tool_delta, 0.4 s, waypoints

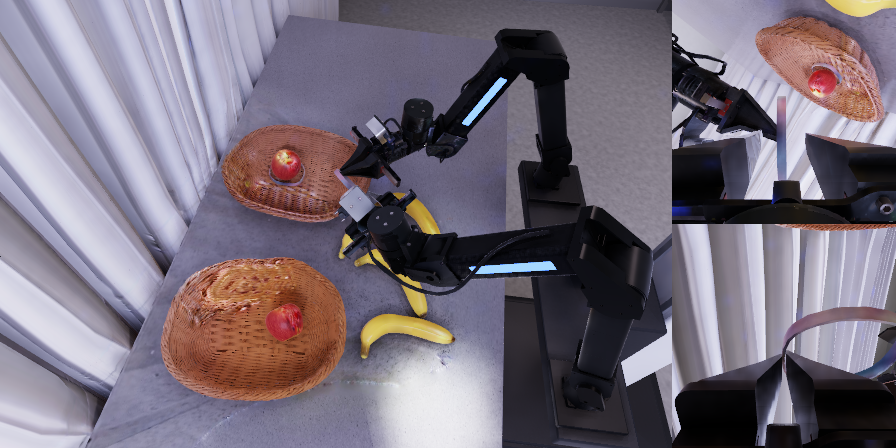R 18 743 633, -85 -1 -53, 53 1 -85, 3. L 58 745 551, -31 36 88, -73 50 -46, 40. Camera 958, 0 83 56, 100 0 0

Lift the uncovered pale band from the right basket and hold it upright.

R500501500500500500497 L501502508498500501495
